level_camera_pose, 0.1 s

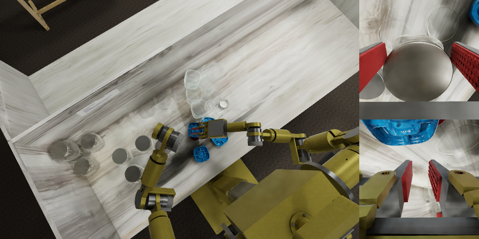R 78 1162 187, -75 66 2, -6 -3 -100, 21. L -69 1094 118, 3 100 -1, 82 -3 -57, 76. Camera 1257, 0 98 22, 100 0 0
R520791297425566502494497400021 L483773280503600499582497443076

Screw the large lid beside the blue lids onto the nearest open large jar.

R527790301432573505488496401021 L476774273503600501599497483064
